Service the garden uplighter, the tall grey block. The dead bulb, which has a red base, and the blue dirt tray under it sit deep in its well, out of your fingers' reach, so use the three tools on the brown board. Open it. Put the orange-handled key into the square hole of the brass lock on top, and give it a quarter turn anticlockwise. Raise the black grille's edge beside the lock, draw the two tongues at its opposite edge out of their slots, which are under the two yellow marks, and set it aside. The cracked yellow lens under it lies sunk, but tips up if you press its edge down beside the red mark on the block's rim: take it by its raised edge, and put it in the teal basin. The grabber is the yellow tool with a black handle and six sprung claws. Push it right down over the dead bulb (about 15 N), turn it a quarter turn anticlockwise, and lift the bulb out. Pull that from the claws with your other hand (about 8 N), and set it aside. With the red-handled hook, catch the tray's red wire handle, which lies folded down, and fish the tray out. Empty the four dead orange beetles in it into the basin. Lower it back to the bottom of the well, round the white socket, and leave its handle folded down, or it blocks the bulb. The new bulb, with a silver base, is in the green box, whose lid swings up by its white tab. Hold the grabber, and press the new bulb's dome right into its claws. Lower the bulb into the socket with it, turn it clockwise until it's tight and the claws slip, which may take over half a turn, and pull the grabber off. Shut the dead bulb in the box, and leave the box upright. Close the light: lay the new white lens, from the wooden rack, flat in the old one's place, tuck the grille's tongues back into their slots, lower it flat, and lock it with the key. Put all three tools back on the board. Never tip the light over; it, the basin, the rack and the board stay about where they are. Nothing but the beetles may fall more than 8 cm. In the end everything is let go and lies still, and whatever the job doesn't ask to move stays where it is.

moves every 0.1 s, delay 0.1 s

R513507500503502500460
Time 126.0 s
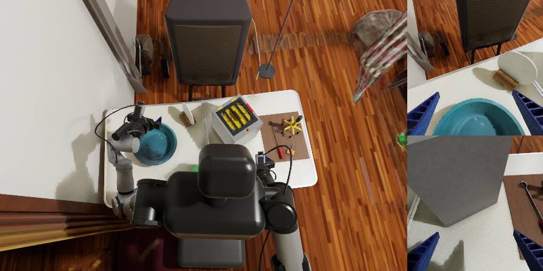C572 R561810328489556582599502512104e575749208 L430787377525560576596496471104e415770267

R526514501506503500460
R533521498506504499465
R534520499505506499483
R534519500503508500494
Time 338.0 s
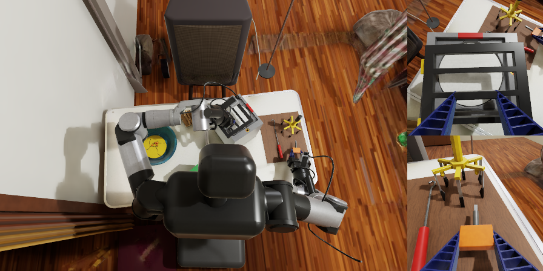C572 R629837343509537592600500491044e618745254 L533775368556577531556493417054e431717333

L513506509
L512507508499500499490
L510505507
L507505506
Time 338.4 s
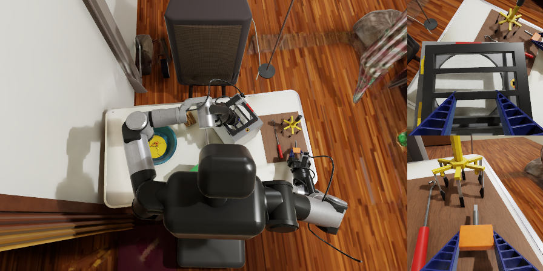C572 R629837343509537592600500491044e618745254 L538777371557577530555492417054e436719334

L506504505
L505503504500501500490
L504502504
L504502504
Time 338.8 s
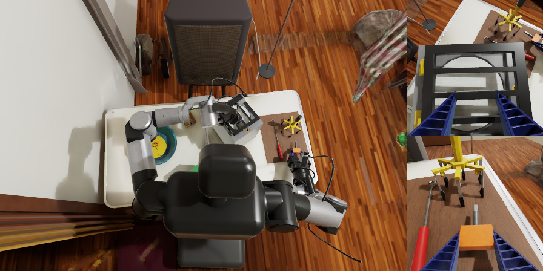C572 R629837343509537592600500491044e618745254 L540779372557577529555491417054e439720334

L504503504
L504503503499500499490
L502501502
hold
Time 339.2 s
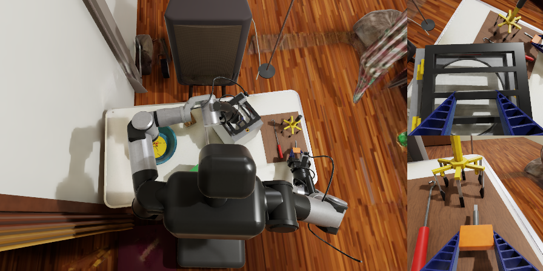C572 R629837343509537592600500491044e618745254 L542780373557577529554490417054e441720334

hold
hold
L500505502
L500509502
R494497500495501506490 L499512501499500499490
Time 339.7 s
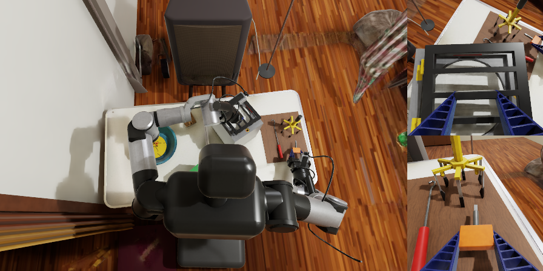C572 R629837343509537592600500491044e619744254 L542780373558577528555490417054e441721334

R488493500491501513490 L499512501
R484489502490500515490 L497508499
R483491501488501514490 L495503497
R483492501488501513490 L496503498499500502490
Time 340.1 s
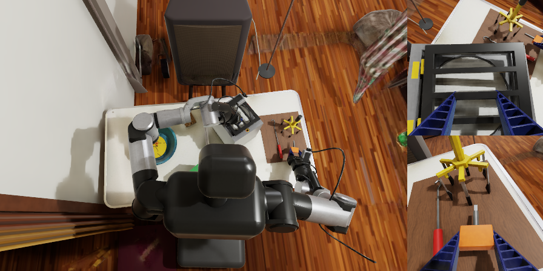C572 R625835343503550587598516487044e623735255 L542784373558576528554489417054e440723334

R483492501488501512490 L498505500498500503490
R484492500486501511490 L501505501498500503490
R483490501486501511490 L500505501498500504490
R484491501486501510490 L498504503
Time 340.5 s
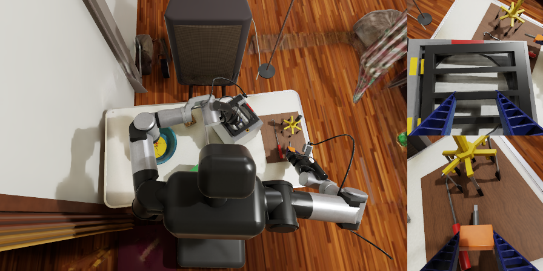C572 R619832342495566575593531480044e627724259 L541786373555579526555488417054e442723334

R484492500486501510490 L496502507
R484492499485501509490 L495502508
R485492499485501508490 L495501508
R485491499485501507490 L497502505502499501490
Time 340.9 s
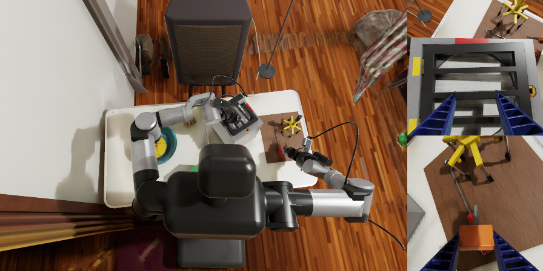C572 R613829341485579560587539470044e629715266 L540787375554580525554489417054e443722334

R484492497484501507490 L498503502504499502490
R485490498484500507490 L499504501505500503490
R486490498484501506490 L499504501504500504490
R485488501484502505490 L499503501504500504490
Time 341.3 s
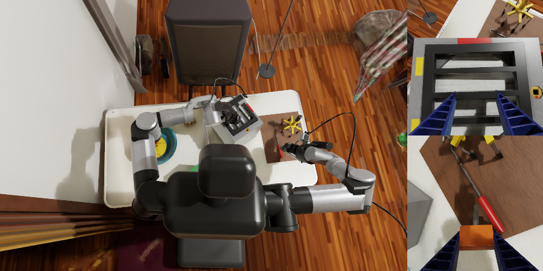C572 R606826339476589539582540459044e628710273 L540788375552580529555494417054e443722334

R482488500484502505490 L499503500505500504490
R482485500484502505490 L499502500503500502519
R481484500483502505490 L499501501501500501519
R478480502484502504490 L499501501501500501516
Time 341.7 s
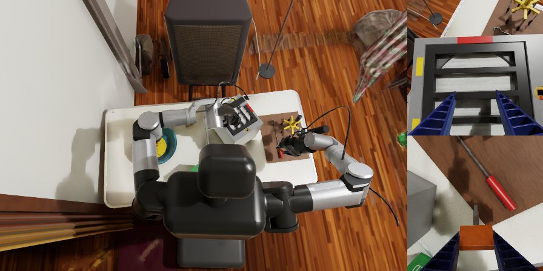C572 R599821338469594517577535446044e627712280 L540789375549581533555500417063e445722335

R477477504484503504490
R474473505484503503490e490513522 L491489494
R471470506484504503490e488513525 L484476488
R472470508487503503490 L476477492
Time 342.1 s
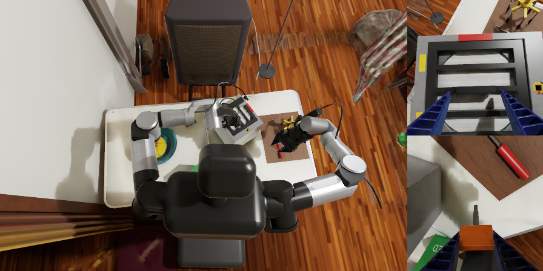C572 R587809338463592492571523433044e623716290 L536784373548581534556501417072e440720334

R475472509490503501490 L471486493
R476473508491503501490 L466492495
R486484505495501501490 L481496496
R487485506496502500490 L480497497
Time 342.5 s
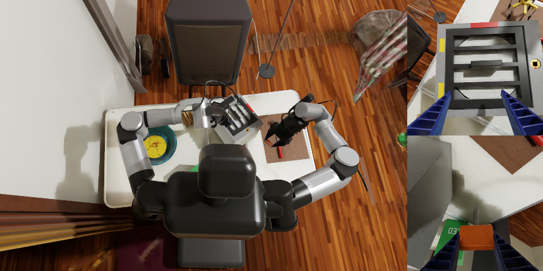C572 R578799341460590482568516429044e619717298 L526779372549581534555502417072e429716332

R482479505493504499490 L471496496
R477473508494503500490 L463496498
R486483506496502500490 L478498497
R486484507497502499490 L477498498
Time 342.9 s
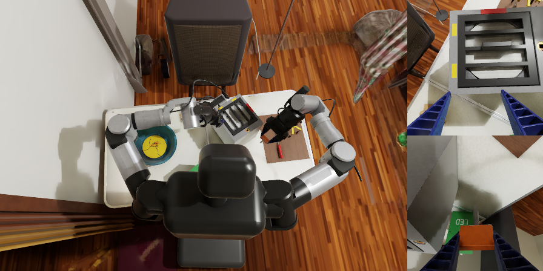C572 R571791344459588477565510424044e616716303 L514778372548581534555502417072e419713328

R481479508496504498490 L470497497
R477473510497504498490 L463497498
R486483506498502499490 L477498497
R485483508499503498490 L492500499e493504495
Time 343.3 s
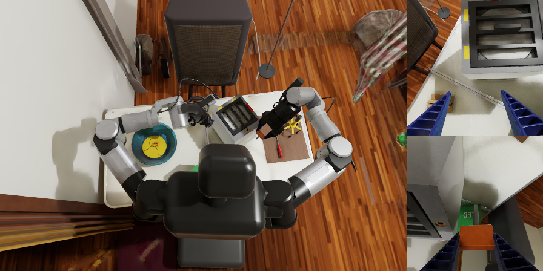C572 R565783347460588475561505421044e613714307 L503776372549581534555502417072e411712324

R481478510499506496490 Le499505499
R478476511500505497490
R486484507500503498490
R488488507501504497490
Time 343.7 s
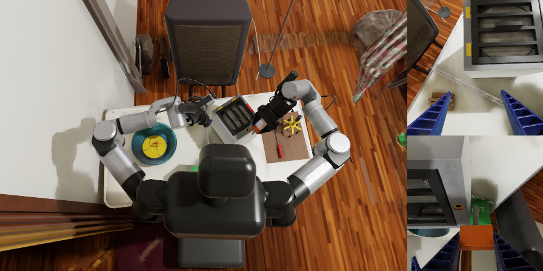C572 R558775351462589476555501416044e611711310 L502776371549581534555501417072e410712323

R487490507502506495490
R487491507503505495490
R490493505503504496490
R493495503502503497490e499490501
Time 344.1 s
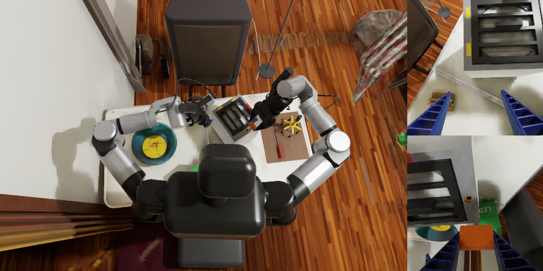C572 R554771353466592481547500412044e609708312 L502776371549581534555501417072e410712323

R497501502502503497490e500492499
R499505502502503497490
R498506501502502498490
R498505501502503498490
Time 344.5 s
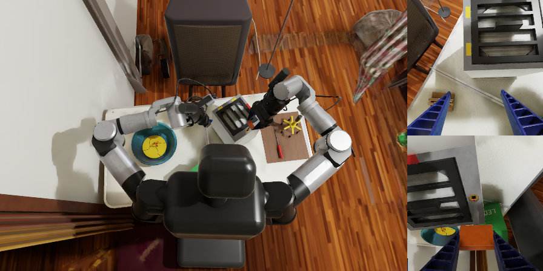C572 R552772355468594486544501410044e610706312 L502776371549581534555501417072e410712323

R499506500502503497490
R499506500502503497490
R499505500
R500502500
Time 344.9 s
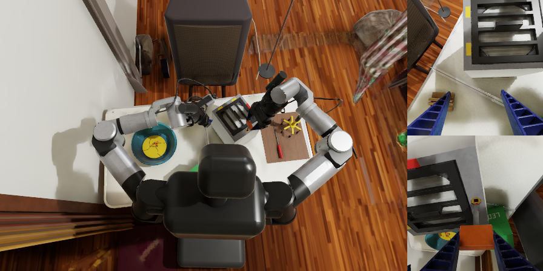C572 R551774355471595490540502408044e610706311 L502776371549581534555501417072e410712323

hold
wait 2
R500505500
R499509500499500500490
R499507499
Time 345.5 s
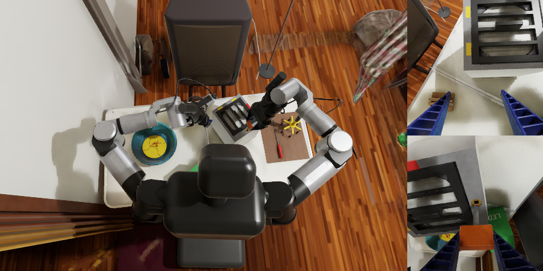C572 R551775355471595490539502408044e610706311 L502776371549581534555501417072e410712323

R500505500
R500506500
R500507500
R500507500
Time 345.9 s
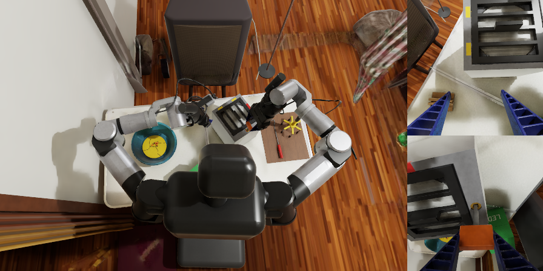C572 R551777355471595489539501408044e610708311 L502776371549581534555501417072e410712323

R500507500
R500507500
R500505500
R500502500
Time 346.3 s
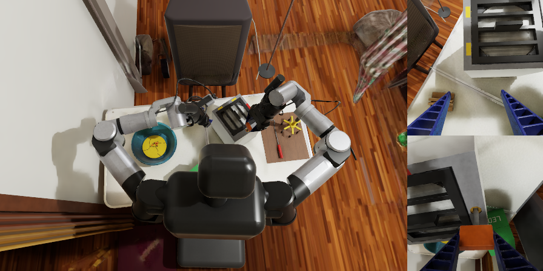C572 R551780355471595489539501408044e610708311 L502776371549581534555501417072e410712323

hold
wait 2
R499501500500508501490
R500501500500516501490
R500500500501518500490
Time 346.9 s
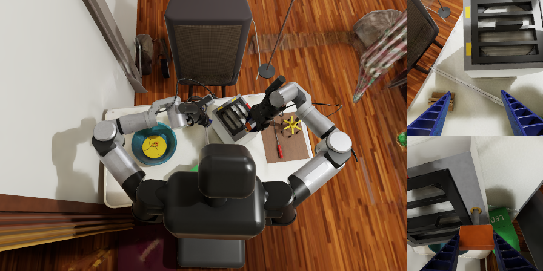C572 R551780355470595491531501405044e611708309 L502776371549581534555501417072e410712323

R500500500501518500490
R500500499501518500490
R500501499501518500490
R500501499501518500490
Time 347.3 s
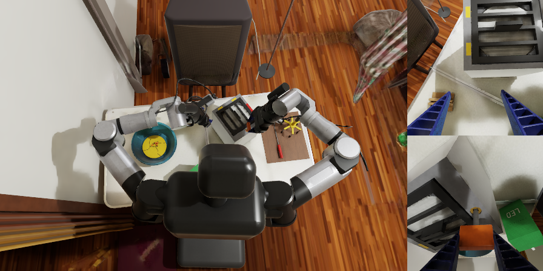C572 R551780355469595501503502400044e616706304 L502776371549581534555501417072e410712323

R500500499501518501490
R500500499501517501490
R500501499501517500490
R499501499501518500490
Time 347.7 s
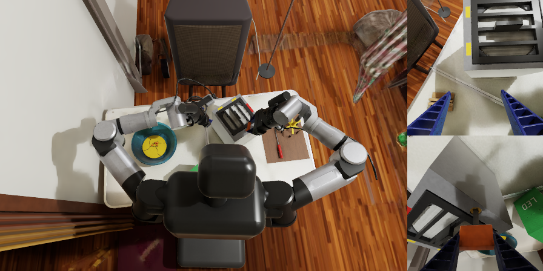C572 R551780355470595510476503403044e619703299 L502776371549581534555501417072e410712323

R500500499501518500490
R500500499500517500490
R500501499500517500490e503502495
R500501498501517500490e503502495
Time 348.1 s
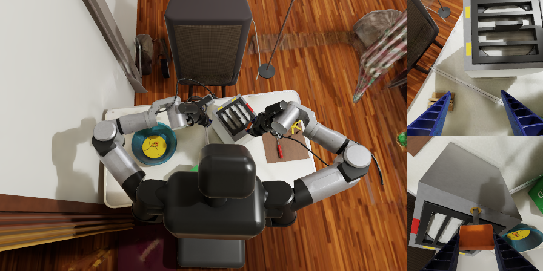C572 R551780355474595519450503414044e621701296 L502776371549581534555501417072e410712323

R499500498501517500490
R499500498500518500490
R499501498500518500490
R499501498501517500490
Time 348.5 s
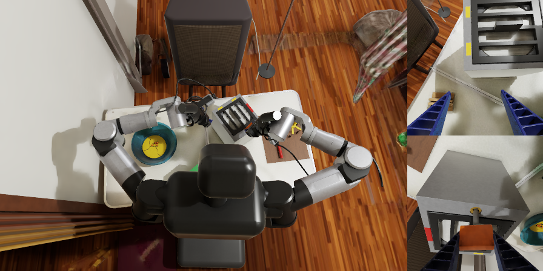C572 R552780355481594527425503434044e621701295 L502776371549581534555501417072e410712323

R499500498501516500490
R499501498500517500490
R499501498500517500490
R499500498500517500490
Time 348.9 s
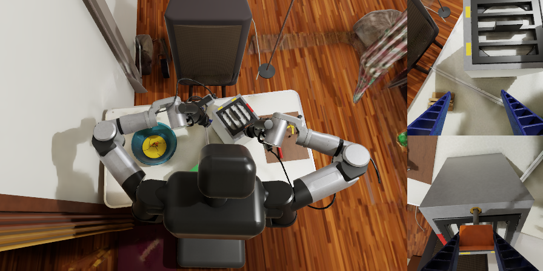C572 R552780356487594532412504453044e620702297 L502776371549581534555501417072e410712323

R499500498500517500490
R499496498500502500490e500509502
R498491497500487500490e506503491
R499482498499489501490
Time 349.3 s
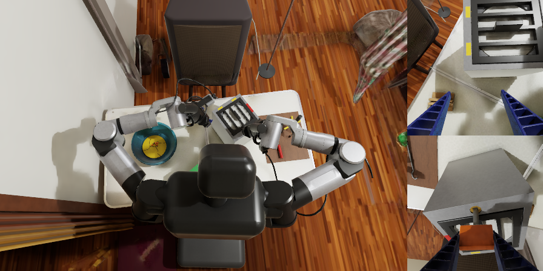C572 R552779355491594534407505463044e619704300 L502776371549581534555501417072e410712323

R499475499499493500490
R499481503501497500490
R500492503
hold
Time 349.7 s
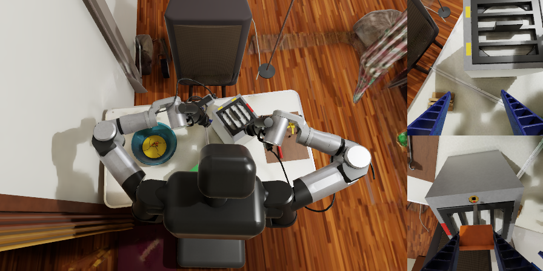C572 R551772355488594531411504454044e620701297 L502776371549581534555501417072e410712323

hold
R506494499498494497490
R511490499496487494490
R519495502497486493490
R524503501497486493490
